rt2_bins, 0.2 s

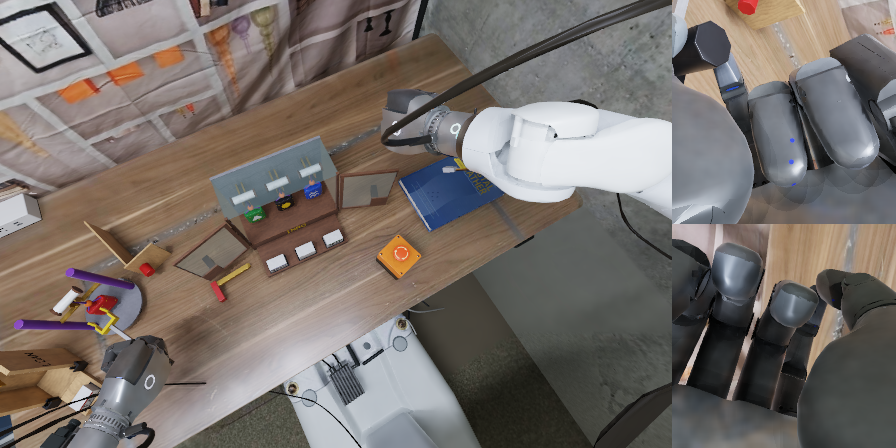R 593 -277 305, 41 -65 -64, -84 -54 0, 0, tips -37 -156 231, -40 -161 231, -11 -127 172, 11 -127 167, 23 -134 139. L 503 361 154, 74 49 -47, 52 -85 -7, 20, tips -69 150 219, -70 180 220, -32 148 128, -13 151 125, 2 166 111. Camera 351 12 776, 29 -16 -94, -47 -88 0

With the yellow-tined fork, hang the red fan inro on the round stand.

0 128 128 128 128 128 128 255 128 128 128 128 128 128 128 128 128 128 128 128 128 128 128 127 112 111 129 128 145 255 128 128 128 128 128 128 128 128 128 128 128 128 128 128 128
